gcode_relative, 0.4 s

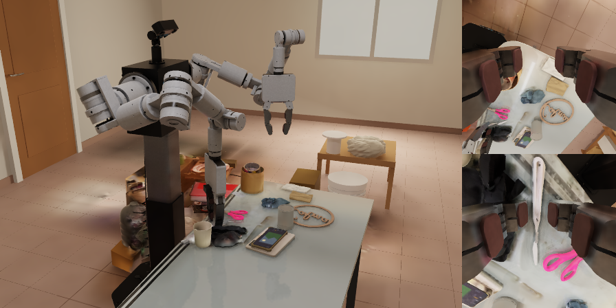R 339 -206 16, -1 0 -100, -61 79 1, 41. L 456 331 258, 1 0 -100, 95 32 1, 64. Camera 939 -1681 895, -32 88 -34, 94 34 0

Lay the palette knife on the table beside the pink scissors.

T1 G91 G1 X0.0 Y0.9 Z-2.0 A-0.2 B0.1 C-0.3 S40.6
T2 G91 G1 X0.0 Y0.0 Z0.0 A0.0 B0.0 C0.0 S66.4
